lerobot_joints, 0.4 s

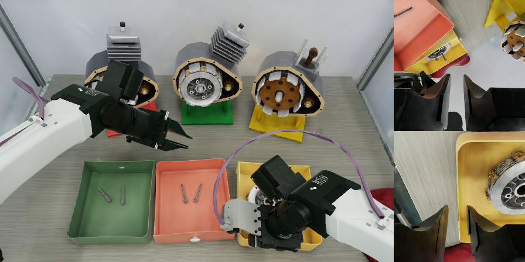R joints 35 79 52 -55 -8 -50, 185 -176 76, 3 18 -98, 100 -7 2, 24. L joints -24 102 87 -43 23 -93, 371 40 187, 29 -55 -78, 81 -29 50, 18. Camera 4 0 709, 60 1 -80, 2 -100 0
{"right_j1.pos": 35.3, "right_j2.pos": 78.7, "right_j3.pos": 51.8, "right_j4.pos": -54.9, "right_j5.pos": -7.8, "right_j6.pos": -49.7, "right_grip.pos": 26, "left_j1.pos": -23.7, "left_j2.pos": 102.4, "left_j3.pos": 86.9, "left_j4.pos": -42.9, "left_j5.pos": 23.0, "left_j6.pos": -92.7, "left_grip.pos": 19}

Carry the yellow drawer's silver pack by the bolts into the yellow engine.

{"right_j1.pos": 35.4, "right_j2.pos": 77.5, "right_j3.pos": 57.6, "right_j4.pos": -62.8, "right_j5.pos": -7.7, "right_j6.pos": -49.7, "right_grip.pos": 26, "left_j1.pos": -23.7, "left_j2.pos": 102.4, "left_j3.pos": 86.9, "left_j4.pos": -42.9, "left_j5.pos": 23.0, "left_j6.pos": -92.7, "left_grip.pos": 20}
